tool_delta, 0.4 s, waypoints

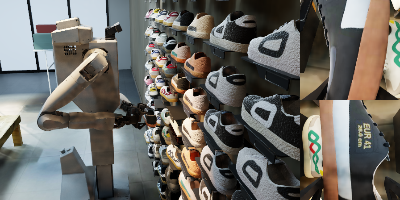R -29 749 1680, 80 16 58, 20 -98 -1, 84. L -6 768 1856, 84 -5 -55, -5 98 -17, 44. Camera 949, 0 34 94, 100 0 0

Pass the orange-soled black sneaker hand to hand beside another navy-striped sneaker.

R501496480501501500506 L500500500500500500456
